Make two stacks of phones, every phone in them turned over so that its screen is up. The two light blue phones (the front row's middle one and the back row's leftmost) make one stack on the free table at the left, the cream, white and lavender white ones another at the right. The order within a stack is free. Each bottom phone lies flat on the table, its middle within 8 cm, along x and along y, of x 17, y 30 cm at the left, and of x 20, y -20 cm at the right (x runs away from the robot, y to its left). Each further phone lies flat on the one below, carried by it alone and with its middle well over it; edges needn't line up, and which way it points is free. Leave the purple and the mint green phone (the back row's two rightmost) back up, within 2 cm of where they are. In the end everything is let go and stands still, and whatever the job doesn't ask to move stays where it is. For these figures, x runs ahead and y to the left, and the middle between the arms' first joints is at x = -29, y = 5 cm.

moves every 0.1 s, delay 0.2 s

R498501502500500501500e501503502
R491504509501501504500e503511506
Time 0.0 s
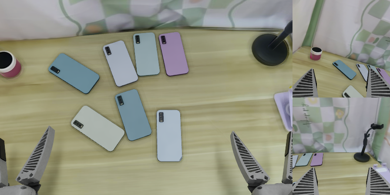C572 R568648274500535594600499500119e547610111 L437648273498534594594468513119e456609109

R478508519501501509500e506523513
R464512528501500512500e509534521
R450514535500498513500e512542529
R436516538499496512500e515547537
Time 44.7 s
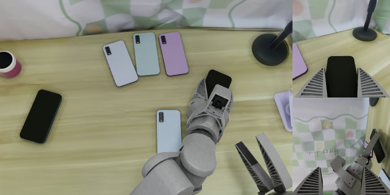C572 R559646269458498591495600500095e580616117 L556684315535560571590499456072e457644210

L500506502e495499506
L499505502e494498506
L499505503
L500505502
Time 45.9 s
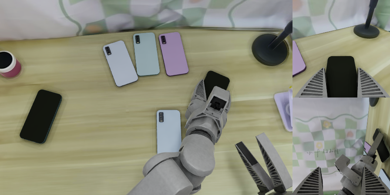C572 R559646269458498591495600500095e580616117 L556688316535560572590500457072e456644211

L500500499500500500514
L500500499500500500513
hold
hold
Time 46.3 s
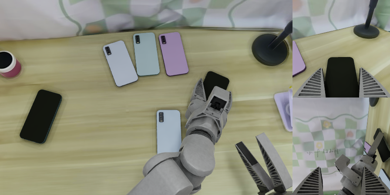C572 R559646269458498591495600500095e580616117 L556688316535560572590500457082e456644211

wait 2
L500492500
L500484500
L491480504500497500500
L483479507500495499500
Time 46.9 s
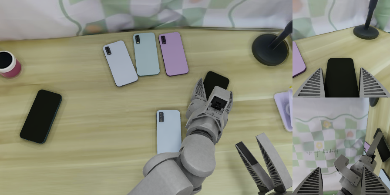C572 R559646269458498591495600500095e580616117 L556685315535560572590500457084e456644211

L476483508501492498500
L471486510501489498500
L477492508501491499500
L476491509501492499500
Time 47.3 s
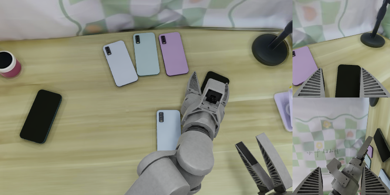C572 R559646269458498591495600500095e580616117 L547678319528558576594498467084e457645209

L468491512501491499500
L467491512502491499500
L467494511502491499500
L464495513501490500500
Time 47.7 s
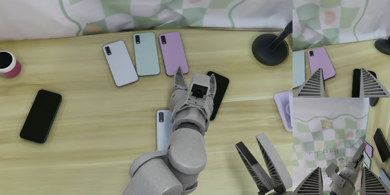C572 R559646269458498591495600500095e580616117 L536675323521557580597496477084e457646205

L462495513501490500500
L476496508501494500500
L475498509501494500500e505502491
L467498512501492500500e506502491
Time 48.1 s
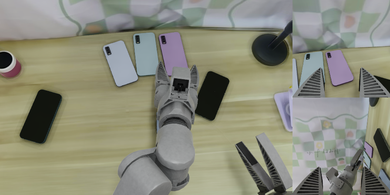C572 R559646269458498591495600500095e580616117 L524673327512556582599496489084e456647202

L466499510500491500500
L477499507500494500500
L475499509501493500500
L467501511501491501500
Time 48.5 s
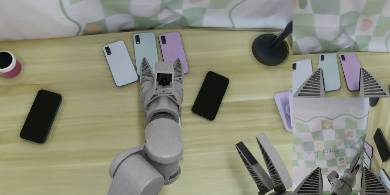C572 R559646269458498591495600500095e580616117 L513673330504555583600496499084e457647200

L462503512501490501500
L478502507501494501500
L477504507501493501500e507500496
L469507510501490501500e509499497
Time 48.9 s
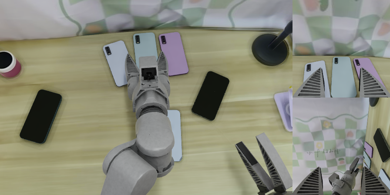C572 R559646269458498591495600500095e580616117 L502673334495554584600496508084e457647200

L471508509500490501500
L475509507500491502500
L478508507501491502500
L481508507501491501500
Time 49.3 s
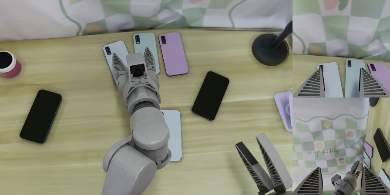C572 R559646269458498591495600500095e580616117 L491676337483553583598497522084e459647199

L485506505501493501500
L489506504500495501500
L491507503500497501500
L493506502501498501500
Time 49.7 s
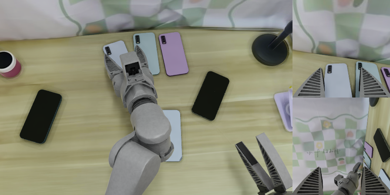C572 R559646269458498591495600500095e580616117 L485679339475552581595498531084e461647200

L493506502501498502500
L494507501500498502500
L495505501
L495504502500498501500
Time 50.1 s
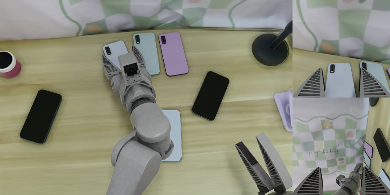C572 R559646269458498591495600500095e580616117 L483681340472551581594499533084e461647200

L494504502
L496502501
L496500501
L497500501
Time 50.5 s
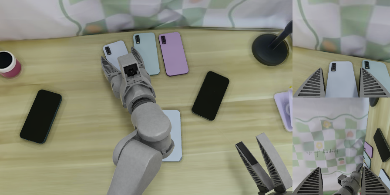C572 R559646269458498591495600500095e580616117 L482683340471552581594499535084e461646201

L497500501e504499499
L497500501
hold
hold
hold
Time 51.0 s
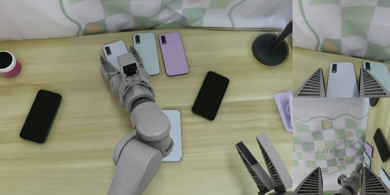C572 R559646269458498591495600500095e580616117 L482683340470551581594499535084e462646201

hold
hold
hold
L500502499500499500500
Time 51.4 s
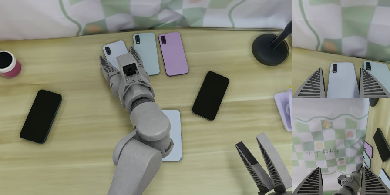C572 R559646269458498591495600500095e580616117 L481683340470551581594499535084e462646201

L500505499
L499505499
L499504499
L499504500
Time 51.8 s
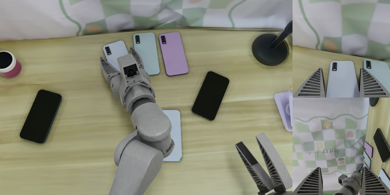C572 R559646269458498591495600500095e580616117 L482684340470551580593500536084e462646200

L499505500
L499505500
L499504500
L499504500
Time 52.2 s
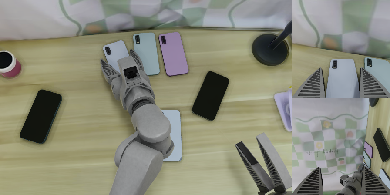C572 R559646269458498591495600500095e580616117 L482686339470551580593500536084e462646200

L499505501
L499504501
L499502501
L499501501
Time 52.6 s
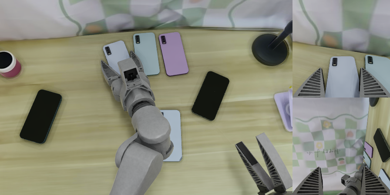C572 R559646269458498591495600500095e580616117 L482689339470552580593500536084e462647200

L499501501
L500500500
hold
hold
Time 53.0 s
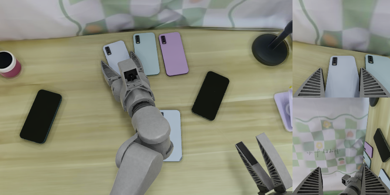C572 R559646269458498591495600500095e580616117 L482689339470551580593499536084e461647200

hold
L500500500500500500468
L500500499500500500468
L500500499500500500483
L500500499500500500483
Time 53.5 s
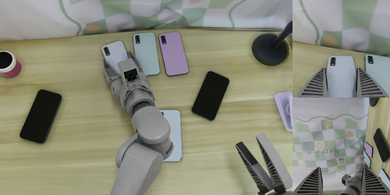C572 R559646269458498591495600500095e580616117 L482689339470551580593499536069e461647200

L500500500500500500483
hold
L500492500
L500484500
L502479497502502496490
L504478495503504493490
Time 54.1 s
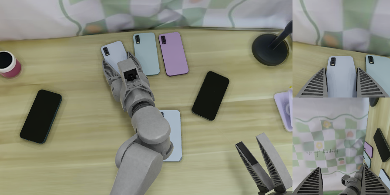C572 R559646269458498591495600500095e580616117 L481687339469551580593500536069e461647198

L504481492505507488490
L504482492506509485490
L502484489506509484490
L504484489506510484490
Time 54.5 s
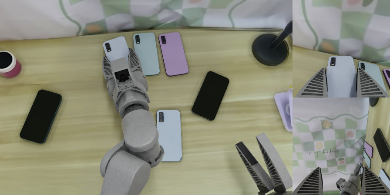C572 R559646269458498591495600500095e580616117 L483679338482550585595486529069e458649193

R493499505 L505485488505510484490e470504475
R486498510 L505485488504509484490e472502477
R480497516501501499500 L504485489504509484490
R480497519502501498500 L506485488503509483490
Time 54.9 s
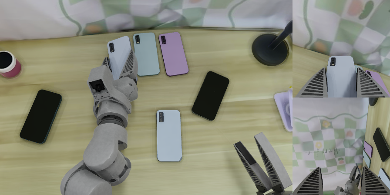C572 R556646270458499591495600499095e579617117 L485673333507544590591460512069e447651180

R479497521503501498500 L508487487502509483490
R477498522502500498500 L509486488502509483490
R475498524 L508487488502508483490
R473498525503500499500 L509487488501508483490
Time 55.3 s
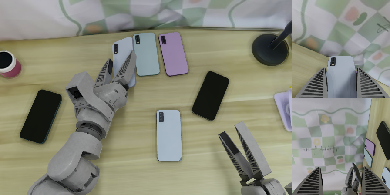C572 R548647276458498591497600500095e575622120 L487668329526537589580441501069e441651173

R473498526503501499500 L509489488500507482490
R474501527502501499500 L509490488500507482490
R485499518 L507494492500505489490
R485500518502501499500 L506495493499504489490
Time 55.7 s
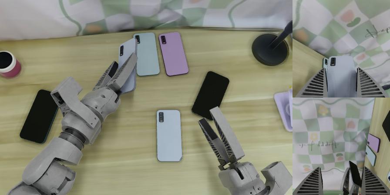C572 R535648286457497590499600502095e570629127 L490662324545525586561421492069e438650169

R477504521 L508491491499505485490
R483501517 L506493494500504489490
R484500517502500500500 L507493494500504488490
R476504520 L507489492499504483490
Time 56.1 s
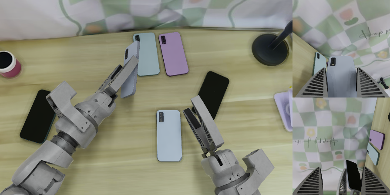C572 R528649291457497590500600504095e566634131 L492661322552520583549413490069e438650167

R483502516 L505493494499503488490
R483500516502501499500 L506492494499503488490
R475504518 L507489493499504483490
R472504520 L507489492498503480490e498500500
